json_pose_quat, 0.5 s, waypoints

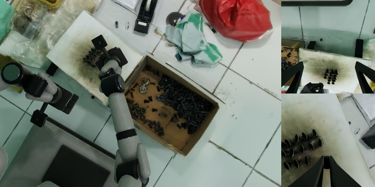R 526 128 157, 33 46 -82, 86 -51 6, 10. L 302 171 275, -2 -5 -100, 0 100 -5, 89. Camera 370 -105 1462, 6 4 -100, 49 -87 0
{"right": {"position": [0.526, 0.128, 0.157], "rotation": [0.122, -0.826, -0.479, -0.272], "gripper": 0.010}, "left": {"position": [0.302, 0.171, 0.275], "rotation": [0.011, -0.002, -1.000, 0.024], "gripper": 0.089}}

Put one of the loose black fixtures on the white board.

{"right": {"position": [0.526, 0.134, 0.148], "rotation": [0.127, -0.826, -0.477, -0.272], "gripper": 0.000}}
